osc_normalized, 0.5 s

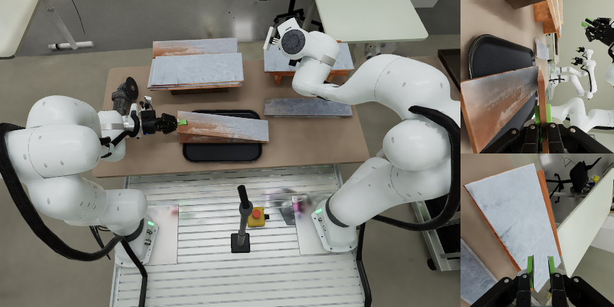R 590 -296 255, 64 -31 -71, 64 -30 70, 24. L 364 192 111, 13 -97 -19, -1 -20 98, 9. Camera -229 18 1069, 42 -1 -91, -6 -100 -2

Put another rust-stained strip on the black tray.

[0.000, 0.000, 0.000, 0.000, 0.000, 0.000, 0.46, 0.006, 0.014, -0.223, 0.411, -0.020, 0.003, 0.17]
